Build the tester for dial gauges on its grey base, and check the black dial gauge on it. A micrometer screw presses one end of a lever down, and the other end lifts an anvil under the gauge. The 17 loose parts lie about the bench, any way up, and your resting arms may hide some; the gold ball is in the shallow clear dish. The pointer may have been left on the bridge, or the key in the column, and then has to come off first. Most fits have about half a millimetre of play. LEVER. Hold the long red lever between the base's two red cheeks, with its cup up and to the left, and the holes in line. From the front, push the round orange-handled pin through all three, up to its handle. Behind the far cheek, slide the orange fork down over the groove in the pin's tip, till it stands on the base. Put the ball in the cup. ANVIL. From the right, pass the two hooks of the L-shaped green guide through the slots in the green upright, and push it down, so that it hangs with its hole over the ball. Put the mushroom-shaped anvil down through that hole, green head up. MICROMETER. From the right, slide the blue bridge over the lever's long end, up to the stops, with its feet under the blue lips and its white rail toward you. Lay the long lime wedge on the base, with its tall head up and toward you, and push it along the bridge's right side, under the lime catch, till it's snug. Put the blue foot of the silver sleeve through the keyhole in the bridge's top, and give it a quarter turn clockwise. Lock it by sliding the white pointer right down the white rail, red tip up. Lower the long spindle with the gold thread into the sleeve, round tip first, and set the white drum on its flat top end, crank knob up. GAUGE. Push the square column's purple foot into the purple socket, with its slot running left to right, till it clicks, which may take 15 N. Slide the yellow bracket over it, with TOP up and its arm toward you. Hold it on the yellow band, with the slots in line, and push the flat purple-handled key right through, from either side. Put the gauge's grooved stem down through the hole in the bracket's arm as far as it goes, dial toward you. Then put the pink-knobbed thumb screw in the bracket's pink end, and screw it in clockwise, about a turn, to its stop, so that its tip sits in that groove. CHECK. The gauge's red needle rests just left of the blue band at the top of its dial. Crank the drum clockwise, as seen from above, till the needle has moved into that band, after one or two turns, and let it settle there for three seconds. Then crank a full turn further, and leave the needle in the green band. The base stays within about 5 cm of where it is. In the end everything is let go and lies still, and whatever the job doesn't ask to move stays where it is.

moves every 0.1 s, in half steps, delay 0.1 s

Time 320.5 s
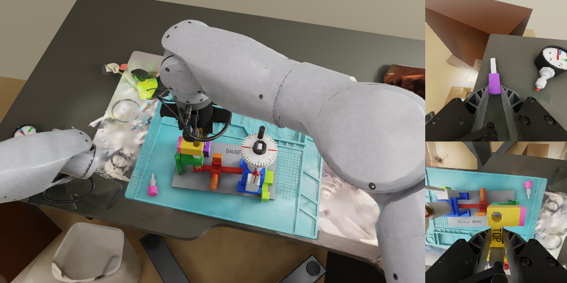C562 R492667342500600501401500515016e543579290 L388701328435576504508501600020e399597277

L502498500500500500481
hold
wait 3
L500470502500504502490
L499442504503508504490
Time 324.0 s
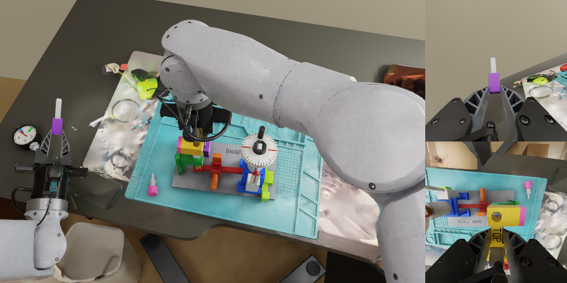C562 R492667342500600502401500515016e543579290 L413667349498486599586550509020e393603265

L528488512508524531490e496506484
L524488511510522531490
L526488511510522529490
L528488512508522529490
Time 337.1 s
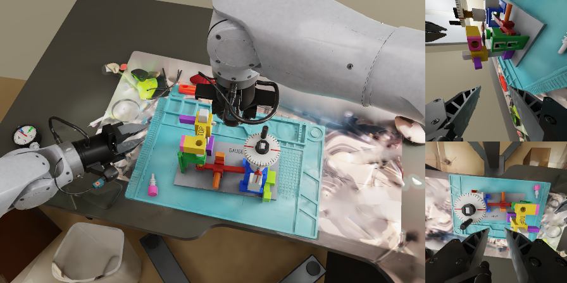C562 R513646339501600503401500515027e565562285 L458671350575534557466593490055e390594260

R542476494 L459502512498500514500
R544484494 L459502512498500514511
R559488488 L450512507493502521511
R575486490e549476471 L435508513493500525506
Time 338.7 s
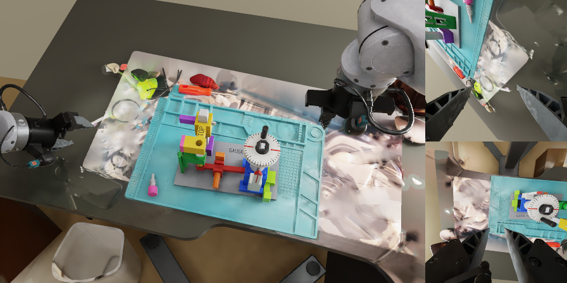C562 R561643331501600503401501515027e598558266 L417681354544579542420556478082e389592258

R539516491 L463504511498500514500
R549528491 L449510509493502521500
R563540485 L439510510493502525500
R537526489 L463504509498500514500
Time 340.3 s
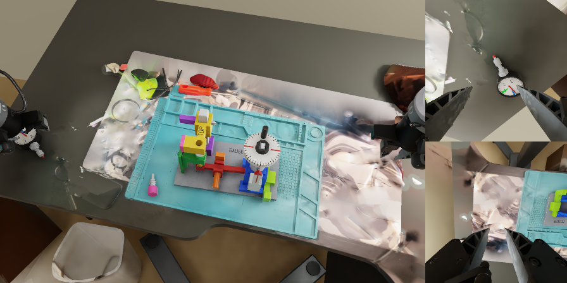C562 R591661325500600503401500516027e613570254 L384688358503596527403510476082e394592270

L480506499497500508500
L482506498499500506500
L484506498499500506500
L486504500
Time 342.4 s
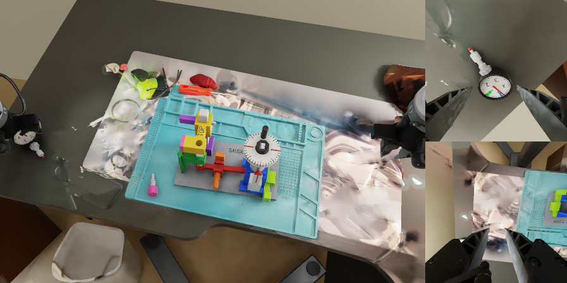C562 R591661326501600503401500515027e612568255 L376695361494596527403501476082e399594277

L500520502
L500516502
L500516502
L500516502
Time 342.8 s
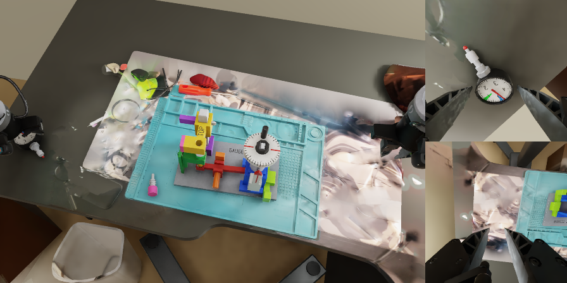C562 R591661326501600503401500515027e612568255 L376698362494596527403501476082e401596279

L500516502
L502510502500498500460
L502504500500500500460
L502502498500500498460
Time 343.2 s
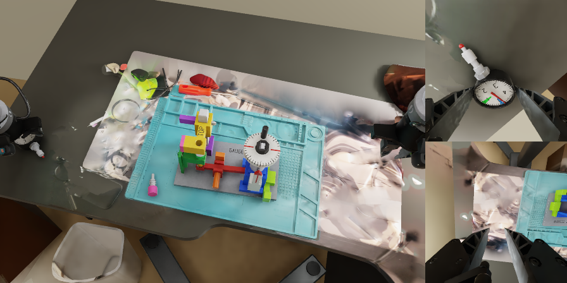C562 R591661326501600503401500515027e612568255 L376700362494596527403500476065e402597281

L504502497500500498460
L502502498500500500460
L502502498500500500460
hold
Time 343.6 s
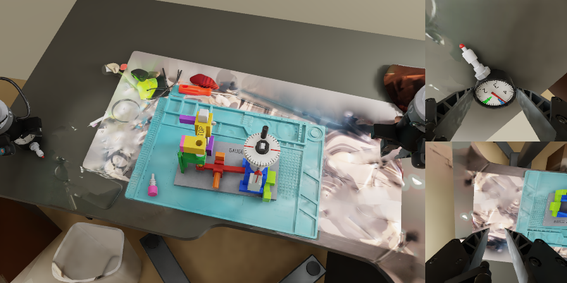C562 R591661326501600503401500515027e611567255 L376700362494596527403501476065e401596280

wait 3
R467472509499506508500 L508474499
R432444517498512514500 L512446498502502500490
R419426527502514516508 L545424506517512504490
R419428525502514516508 L575422502527522508490
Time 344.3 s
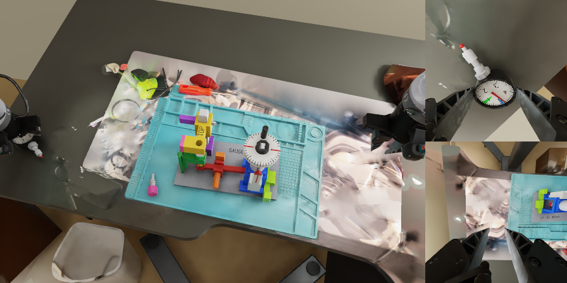C562 R580652328491600502403491523029e608563257 L379692361492595529402498479065e397593274

R420428523500514518508 L603424498529526506490
R419426525500514518500 L602426496529526506490
R419426525500514518500 L605428498531526506490
R417426526500514518500 L602428494529526508490
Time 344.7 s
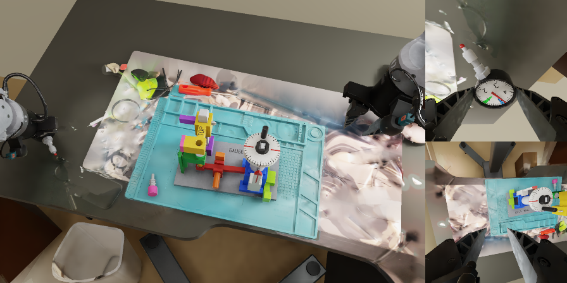C562 R563638332477597503409478534037e603556260 L399679359494587549400494497065e390590258

R419428525502514516500 L600428494529526508490
R416428524502514516500 L600428496529526508490
R428436520500510516500 L586442494525522507490
R440446518500508514500 L574452496523518505490
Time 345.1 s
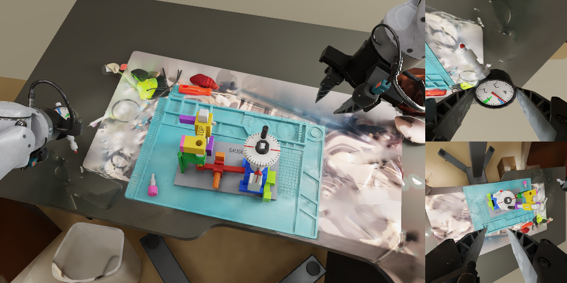C562 R546624336466594505416467543037e597551262 L418667357499576565402487514065e387591249

R444452516502510512500 L566458495521516505490
R441450514502510512500 L566464495519518507490
R441450514500508512500 L566468493519518507490
R444452516500508512500 L566470493519516505490
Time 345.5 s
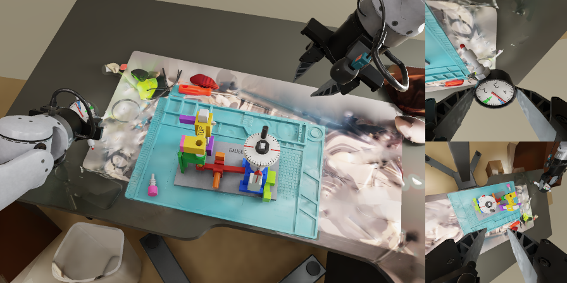C562 R535615339458590508423460549037e593548263 L431659356504566575405479523065e387591247

R467470511501506508500 L565470491517516506490
R490488503e502504502 L568470493519518507490
L568470493519518505490
L567472491517518506490
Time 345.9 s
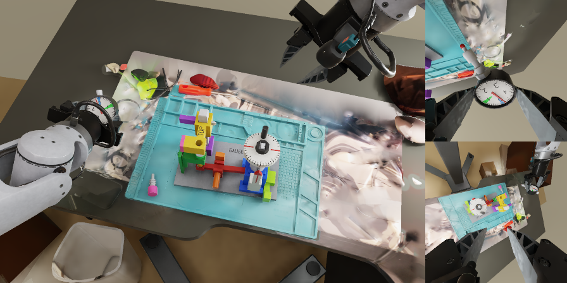C562 R531611340455589510425457551037e592548264 L444653355510556582409472531065e387591248

L570470492519518507490
L568472493517518508490
L569472490517518506490
L568468493519518505490
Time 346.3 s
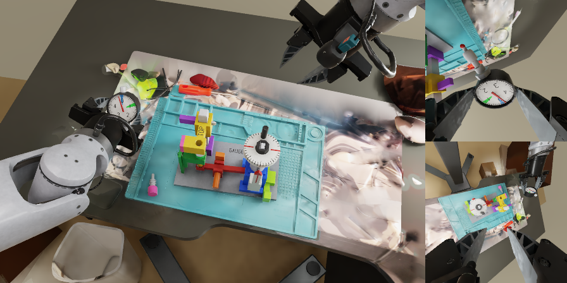C562 R531611340455589510425457551037e592548264 L458647353518546587415463537065e388591252

L567472491519518505490
L567472491519518507490
L569472490517518508490
L567472491517518506490
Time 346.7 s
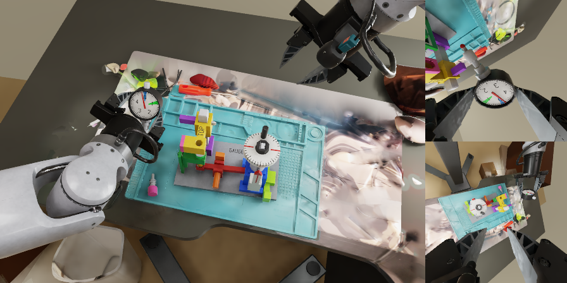C562 R531611340455589510425457551037e592548264 L471641351527536589422453542065e390591259

L569472490519518505490
L571476490519518507490
L569478490517518506490
L569482490519518505490
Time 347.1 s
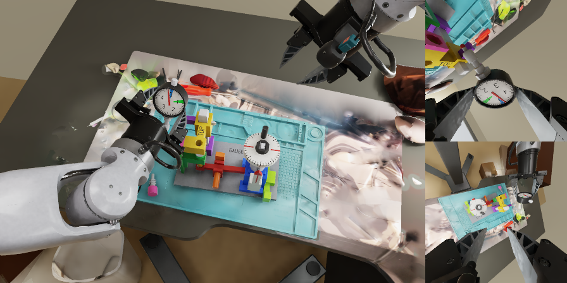C562 R531611340455589510425457551037e592548264 L485636349537526589430444545065e393591267

L571482490521518507490
L565488491517518508490e524512539
L566486493517518508490e523514535
L568482495519518507490
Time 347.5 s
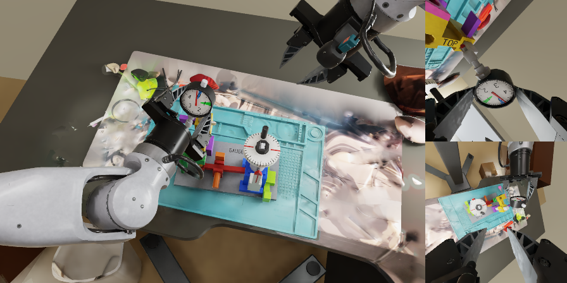C562 R531611340455589510425457551037e592548264 L498633347547516587439435545065e398592276

L564482493519516505490
L564480493519516505490
L566482493519518507490
L562484494517516506490
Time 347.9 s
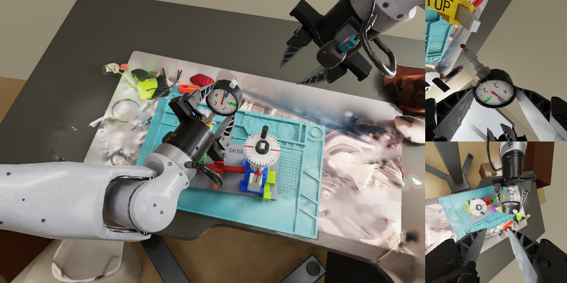C562 R531611340455589510425457551037e592548264 L511630345557508582448426543065e404593283

L538490497510510503490
L530490498510508503490
L530490498510508503490
L530490498510508503490
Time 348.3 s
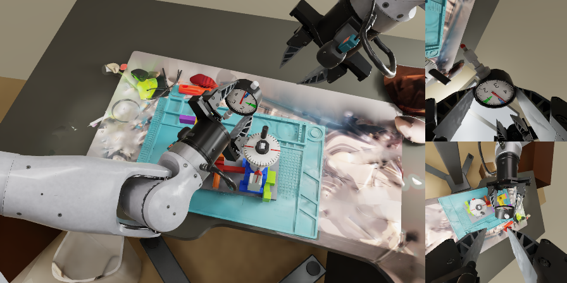C562 R531611340455589510425457551037e592548264 L519629344562503578452422541065e408594288

L524490501508506503490
L520492501506504503490
L518492500506504501490
L514490500506504501490
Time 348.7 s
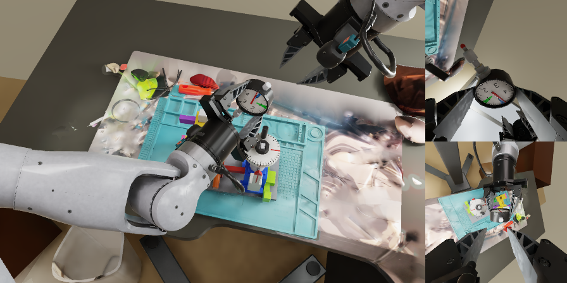C562 R531611340455589510425457551037e592548264 L523628343565502576455420540065e411594290

L510492503506504501490
L510492503504504501490
L512494500
L512492500504502501490
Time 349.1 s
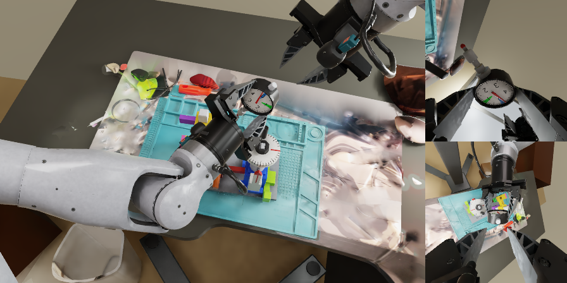C562 R531611340455589510425457551037e592548264 L525627343566501575457419539065e412593291

L508492503
L503492504
L501492504
L501492504
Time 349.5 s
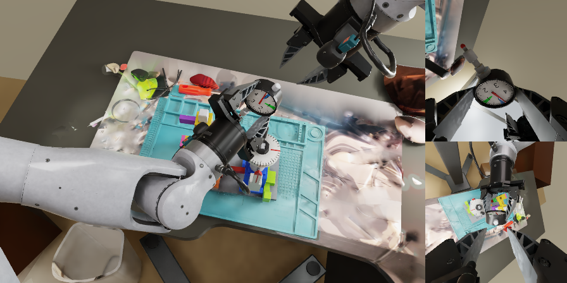C562 R531611340455589510425457551037e592548264 L526627343567500574458418538065e412593292

L501492504
L501494504
L500494502
hold
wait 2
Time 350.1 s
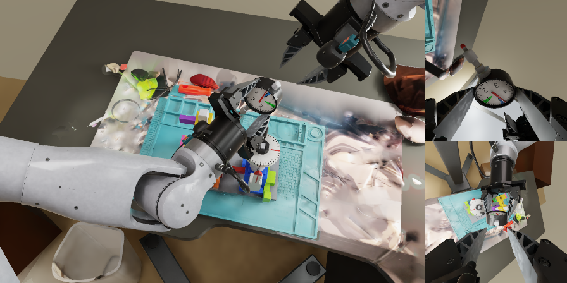C562 R531611340455589510425457551037e592548264 L526627343567500574458418538065e412593292

hold
R492516501500498500488
R488530504502498502488
R486534502500498502492
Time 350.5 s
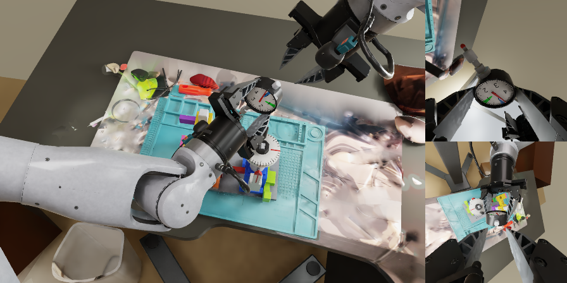C562 R530614340454588510425456549026e592549265 L526626343567500574458418538065e412593292

R494522499
R494518501
R492516501
R492518501
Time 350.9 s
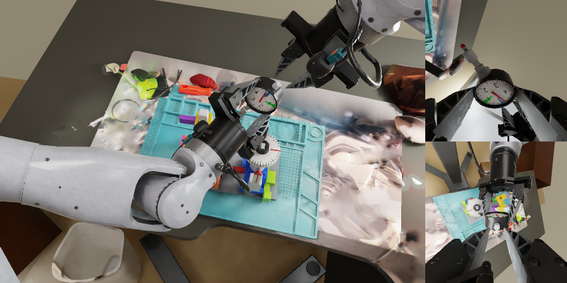C562 R528617341454588510425455549025e592550266 L526626343567500574458418538065e412593292

R494514501
R496512501
R496512501
R494512501
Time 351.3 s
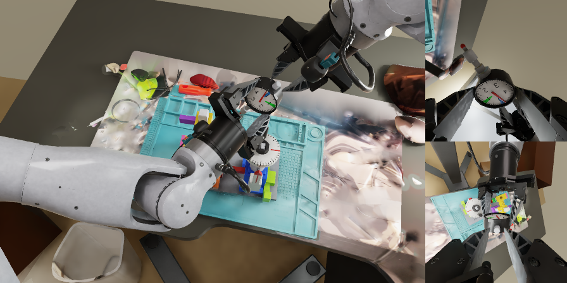C562 R527620341454588510425455549025e591551267 L526626343567500574458418538065e412593292

R494512501
R498508500500500500474
R500504500500500500474
R500502500500500500487
